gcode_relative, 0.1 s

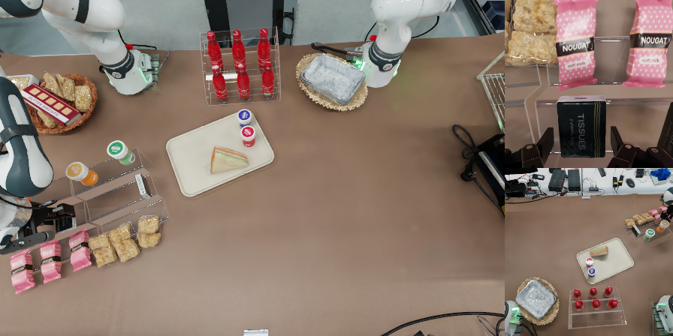R 615 -101 118, -13 -4 -99, 30 -95 0, 68. Camera 818 540 949, -38 -3 -92, 4 100 -4

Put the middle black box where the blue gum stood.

G91 G1 X1.0 Y-3.6 Z16.7
